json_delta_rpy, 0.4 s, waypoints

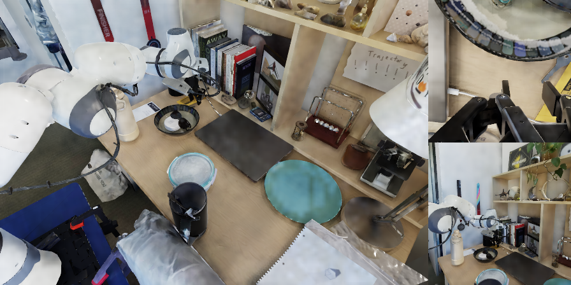R 784 291 83, 19 4 -98, -21 98 0, 42. Camera 273 -454 744, 44 53 -72, 77 -64 0

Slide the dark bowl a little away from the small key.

{"arm": {"position": {"x": -0.8, "y": 0.0, "z": -20.7}, "rotation": {"roll": 0.1, "pitch": 0.0, "yaw": 0.3}}}
